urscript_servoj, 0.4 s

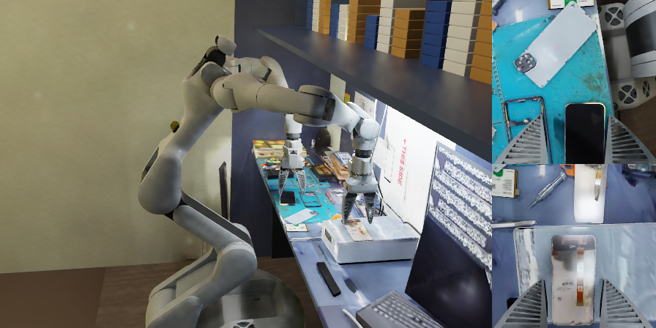R joints 53 -65 -119 -121 21 -53 59, 447 -270 124, 1 0 -100, 100 -2 1, 80. L joints -42 58 119 -144 -39 66 -26, 309 145 54, 0 -8 -100, -99 17 -1, 88. Base. Camera -121 -1677 867, 12 93 -34, 99 -13 0
servoj([0.9213, -1.1349, -2.0806, -2.1196, 0.3617, -0.9271, 1.0281]) # right
rq_move(85) # right
servoj([-0.7268, 1.0154, 2.0796, -2.5083, -0.6807, 1.1499, -0.4604]) # left
rq_move(68) # left
set_base([0.000, 0.000, 0.0000])

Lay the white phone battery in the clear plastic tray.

rq_move(83) # right
servoj([-0.5306, 0.6449, 1.8063, -2.3193, -1.2819, 1.3760, 0.0214]) # left
rq_move(67) # left
